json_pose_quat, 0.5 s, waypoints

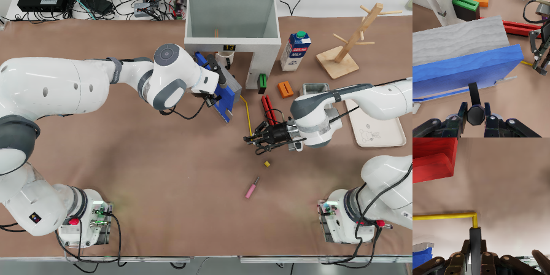R 272 -160 51, -2 80 -60, -100 -3 0, 16. L 389 10 210, 17 -35 -92, -92 -40 -1, 23. Camera -89 21 1043, 35 1 -94, 0 -100 -1
{"right": {"position": [0.272, -0.160, 0.051], "rotation": [0.313, -0.643, 0.621, 0.321], "gripper": 0.016}, "left": {"position": [0.389, 0.010, 0.210], "rotation": [0.103, 0.820, -0.537, 0.168], "gripper": 0.023}}

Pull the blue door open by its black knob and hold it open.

{"right": {"position": [0.281, -0.157, 0.054], "rotation": [0.322, -0.629, 0.628, 0.326], "gripper": 0.000}, "left": {"position": [0.377, 0.033, 0.210], "rotation": [0.103, 0.821, -0.539, 0.157], "gripper": 0.000}}
